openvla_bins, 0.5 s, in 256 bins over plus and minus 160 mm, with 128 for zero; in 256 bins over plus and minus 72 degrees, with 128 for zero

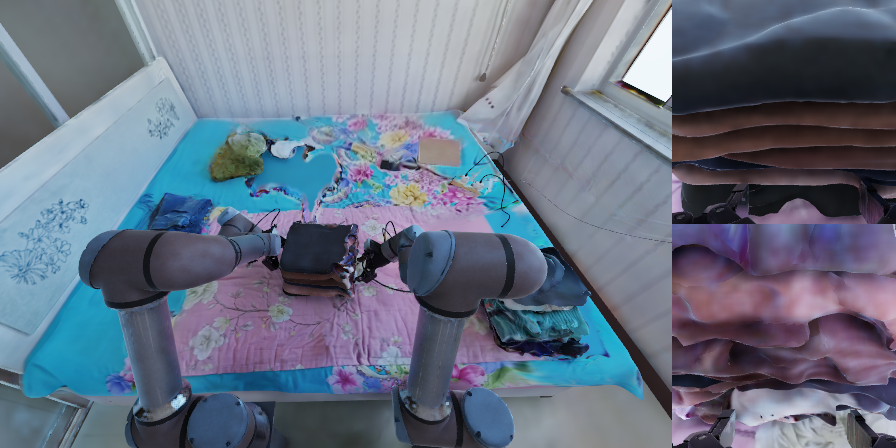R 87 187 1120, -59 49 64, 14 -72 68, 88. L -198 154 1145, 62 59 51, -13 72 -68, 88. Camera 985, -2 -69 -72

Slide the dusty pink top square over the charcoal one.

125 125 131 128 125 126 255 125 131 126 128 125 126 255
